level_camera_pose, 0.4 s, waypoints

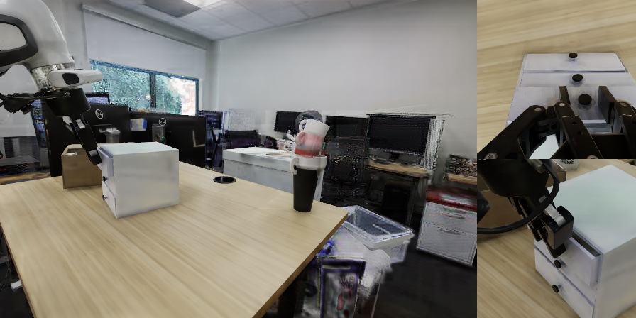R -356 135 569, 22 96 19, -63 -1 78, 35. Camera 277, 1 21 98, 100 -5 0
R411534392522596519437499578035

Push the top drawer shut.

R414534395522596518436500577035
